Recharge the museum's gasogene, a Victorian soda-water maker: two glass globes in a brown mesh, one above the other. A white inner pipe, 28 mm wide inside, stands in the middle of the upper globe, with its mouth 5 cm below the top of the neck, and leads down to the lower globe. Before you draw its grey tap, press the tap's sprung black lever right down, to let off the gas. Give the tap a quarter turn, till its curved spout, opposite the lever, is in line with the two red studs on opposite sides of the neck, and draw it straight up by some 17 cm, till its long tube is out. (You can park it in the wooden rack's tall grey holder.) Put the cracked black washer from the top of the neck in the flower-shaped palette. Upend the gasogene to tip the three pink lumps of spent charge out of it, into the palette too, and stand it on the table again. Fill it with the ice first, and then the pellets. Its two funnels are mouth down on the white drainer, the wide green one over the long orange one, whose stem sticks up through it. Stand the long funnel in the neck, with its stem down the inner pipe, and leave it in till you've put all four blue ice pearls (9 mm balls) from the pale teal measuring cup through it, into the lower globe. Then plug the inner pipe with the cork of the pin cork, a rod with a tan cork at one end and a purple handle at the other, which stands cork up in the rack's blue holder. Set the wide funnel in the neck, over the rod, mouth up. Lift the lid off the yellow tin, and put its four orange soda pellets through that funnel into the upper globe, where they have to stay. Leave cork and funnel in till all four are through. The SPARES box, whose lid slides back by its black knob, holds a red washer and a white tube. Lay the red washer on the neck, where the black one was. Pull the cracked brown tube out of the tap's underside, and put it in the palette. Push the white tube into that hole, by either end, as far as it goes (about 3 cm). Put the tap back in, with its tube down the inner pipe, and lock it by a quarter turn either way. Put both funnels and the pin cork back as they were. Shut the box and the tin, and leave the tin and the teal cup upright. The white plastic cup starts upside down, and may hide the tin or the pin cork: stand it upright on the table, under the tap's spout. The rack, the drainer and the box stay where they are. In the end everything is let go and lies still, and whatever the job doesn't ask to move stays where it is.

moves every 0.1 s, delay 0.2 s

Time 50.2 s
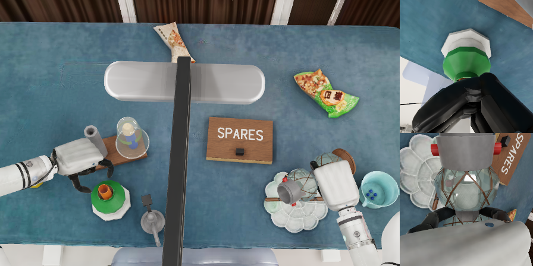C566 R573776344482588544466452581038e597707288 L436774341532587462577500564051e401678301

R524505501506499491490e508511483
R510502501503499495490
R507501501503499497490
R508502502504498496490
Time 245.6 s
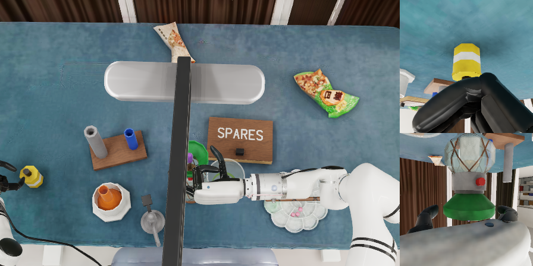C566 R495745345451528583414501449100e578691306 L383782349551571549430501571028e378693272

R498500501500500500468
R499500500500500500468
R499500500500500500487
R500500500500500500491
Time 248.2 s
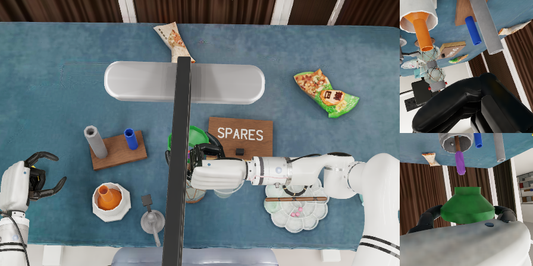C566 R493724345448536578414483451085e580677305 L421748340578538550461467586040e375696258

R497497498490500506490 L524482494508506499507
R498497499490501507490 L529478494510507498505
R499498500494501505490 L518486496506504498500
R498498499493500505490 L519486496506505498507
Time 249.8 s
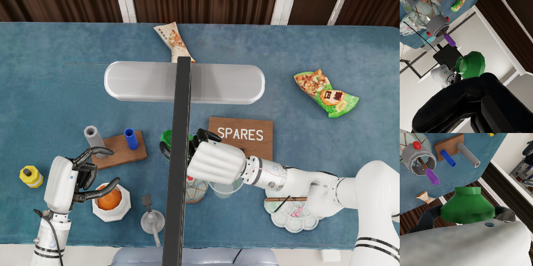C566 R490722344437551558426439473085e580687306 L456720331594512531484434574050e381708265

R496500497490501507490 L517493500510507499500
R497500497490501507490 L507497500504502500500
R495499497486501509490 L501498500
R494499496483502511490
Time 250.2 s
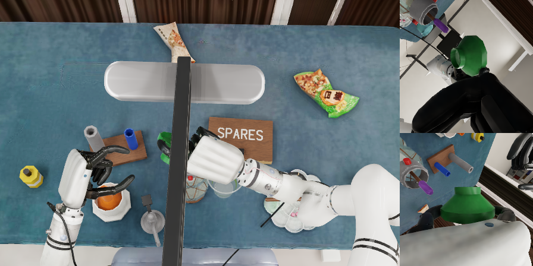C566 R488722343432553550433427485085e580692305 L464717331597505522489425566050e385711271

R494500496483502511490
R494501496483502511490
R494500497484502511490
R494500496484502511490
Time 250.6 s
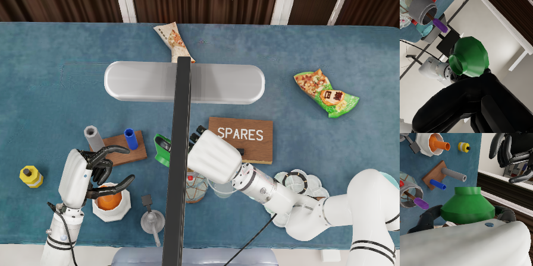C566 R485722342425552540445417504085e579697305 L464717331597505523489425565050e385711271

R495500496484502511490
R495500496483501511490
R495499497483502511490
R494499497484502511490
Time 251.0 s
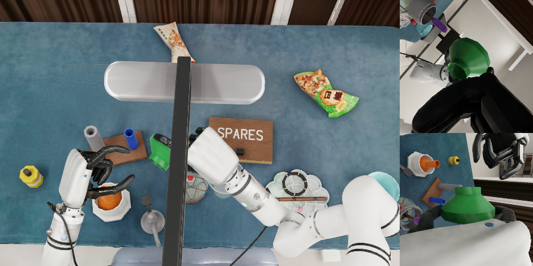C566 R483722341417548530459413525085e578703303 L464716331597505523489425565050e385712271

R494500497484502511490
R497500498490501507490
R497500498490501507490
R496500498486502510490
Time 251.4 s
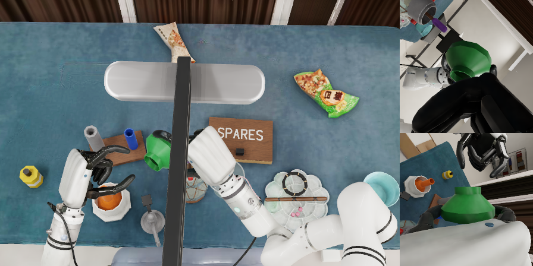C566 R481722340412541523473415545085e577709302 L464716331597505523489425565050e385712271

R494499496484502512490
R495499497484502512490
R497499498491501507490
R500500500497500502490
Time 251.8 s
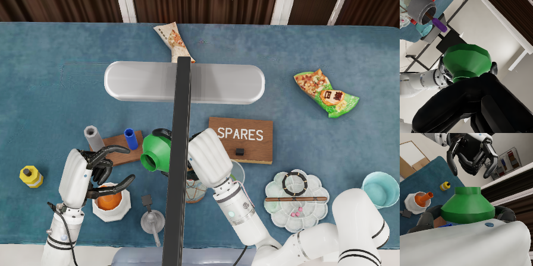C566 R479722339407532518485422561085e575714300 L464716331597505523489425565050e385712271

R501499500
hold
hold
hold
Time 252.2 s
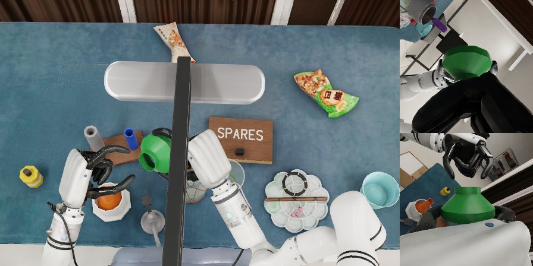C566 R478722338406529517488425565085e574715299 L464716331597505523489425565050e385712271

L507501502
L513502504
L515503504500501499500
L512503503
L509503503
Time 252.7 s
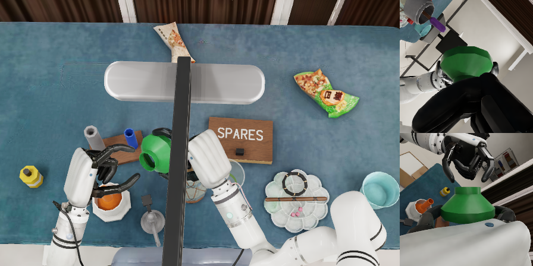C566 R478721338406529517489425565085e575715299 L467716331597504523488424564050e387713272

L508502503
L507502502
L507502502
L507502502
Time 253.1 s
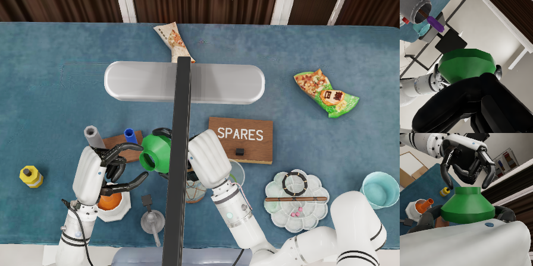C566 R479721338406529517489425565085e575715299 L471717332597504522488424564050e389716274

L507502502
L504502502500500500469
L502501501500500500469
L501501500499500500487
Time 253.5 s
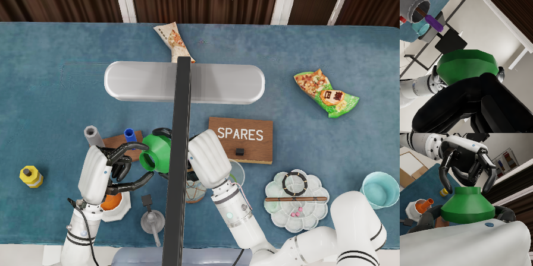C566 R478721338406529517489425565085e575715299 L473717333597504522488424564046e391717275

L500501500499500500487
L500502500500500500487
hold
hold
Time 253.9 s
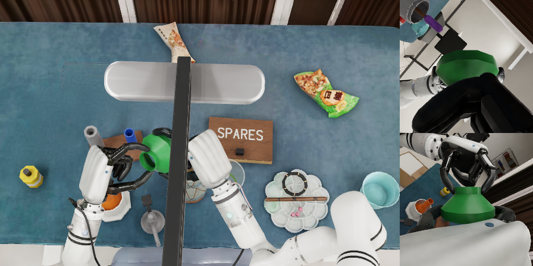C566 R479721338406529517489425565085e575715299 L473717333597504523488424564041e391717275

hold
hold
R500500500500500501525
R500500500500500501525
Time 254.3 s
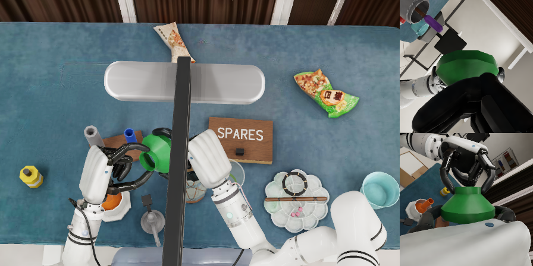C566 R479721338406529517488425565085e575715299 L473717333597503523488424564041e391717275

R500500500500501500513
hold
hold
hold
